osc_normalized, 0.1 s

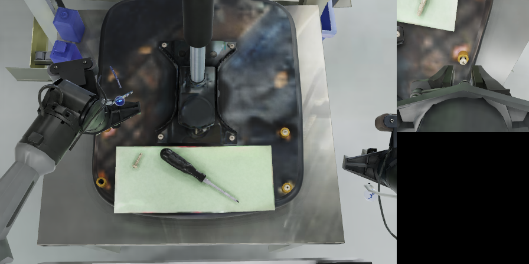R 225 -322 127, 48 -6 -88, 12 99 1, 23. L 308 181 113, 24 3 -97, -17 99 -2, 23. Camera 27 3 919, 30 0 -95, -2 -100 0

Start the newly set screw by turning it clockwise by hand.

[0.000, 0.000, 0.000, 0.000, 0.000, 0.000, 0.43, 0.002, -0.006, -0.025, 0.007, 0.016, -0.001, 0.45]
